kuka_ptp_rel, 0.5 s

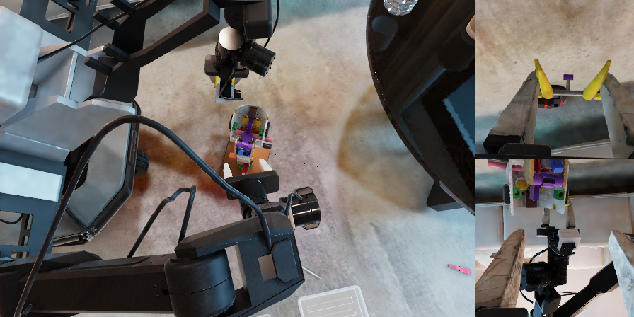R joints 21 99 -66 5 37 94, 312 -81 300, -18 79 -59, -98 -18 5, 69. L joints -35 103 -60 8 31 66, 261 186 234, -8 13 -99, -100 2 9, 54. Camera 298 -308 987, 0 33 -94, 100 0 0

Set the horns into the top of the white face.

R: PTP_REL {A1 -0.30, A2 0.36, A3 -0.32, A4 0.60, A5 0.55, A6 -0.42}
R: GRIP(69.8)
L: PTP_REL {A1 -13.14, A2 2.69, A3 -27.82, A4 22.97, A5 1.70, A6 2.87}
L: GRIP(12.9)
